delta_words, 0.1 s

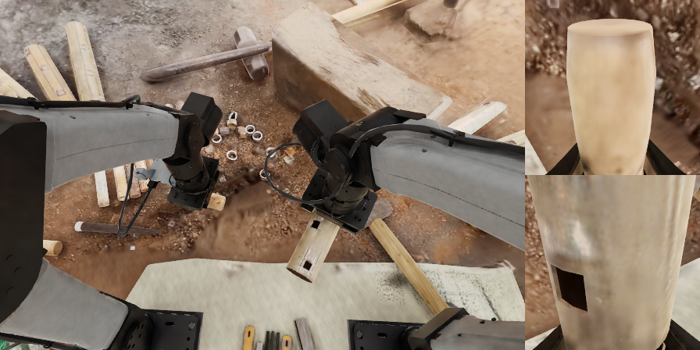R 115 503 163, 2 100 1, 86 -2 -50, 49. L -133 556 218, -1 100 -1, 27 2 96, 31. Camera 646, -1 90 44, 100 2 0

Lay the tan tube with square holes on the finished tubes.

R right 27 up 11 near 3 tipaway 2 cw 15 tipright 1 close 42 L right 29 down 17 away 1 cw 1 close 31
